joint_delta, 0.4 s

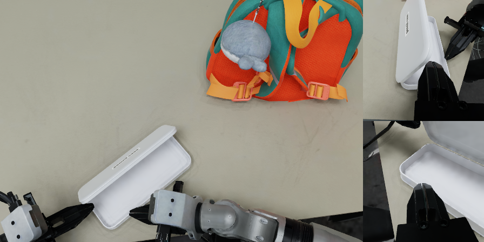R joints -33 -33 64 -14 29 17 13, 174 102 27, 11 92 -38, 99 -12 0, 0. L joints 16 81 -30 -4 -55 -40 -39, 178 177 72, 50 -80 -34, -84 -54 2, 0. Camera 100 22 681, 35 0 -93, -1 -100 0

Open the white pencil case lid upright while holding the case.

R501496502503504516497500 L468507510529455513445500
